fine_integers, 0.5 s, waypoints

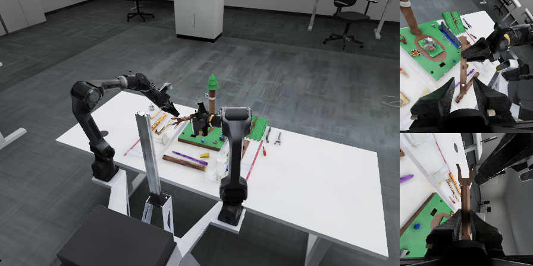R 329 11 196, 40 85 -35, 27 25 93, 17. L 288 84 229, 22 -64 -73, -65 -65 38, 38. Camera -614 -423 926, 72 31 -62, 38 -92 -1
32859,1071,19606,6974,23433,16850,1725,28842,8437,22937,23528,-7950,5971,3834

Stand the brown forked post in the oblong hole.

32726,1367,19897,6959,23467,17211,0,29958,5491,19992,23348,-8002,6132,3768
